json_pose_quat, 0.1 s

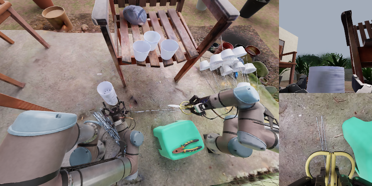R 264 -209 221, 5 37 -93, -99 14 0, 20. L 336 326 263, 88 35 31, 38 -93 -2, 88. Camera 136 154 844, 38 -4 -93, -5 -100 3
{"right": {"position": [0.264, -0.209, 0.221], "rotation": [0.143, -0.645, 0.740, 0.126], "gripper": 0.020}, "left": {"position": [0.336, 0.326, 0.263], "rotation": [0.161, -0.576, -0.105, -0.795], "gripper": 0.088}}

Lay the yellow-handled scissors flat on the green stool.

{"right": {"position": [0.216, -0.199, 0.250], "rotation": [0.135, -0.693, 0.695, 0.135], "gripper": 0.000}}
